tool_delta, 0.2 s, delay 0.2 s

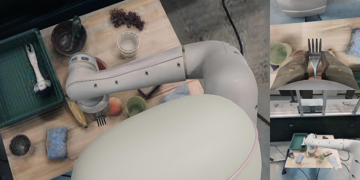R -121 1116 253, 7 98 -20, -95 0 -30, 26. Camera 1277, 0 96 29, 100 0 0

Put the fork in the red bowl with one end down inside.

R474500491500508500474
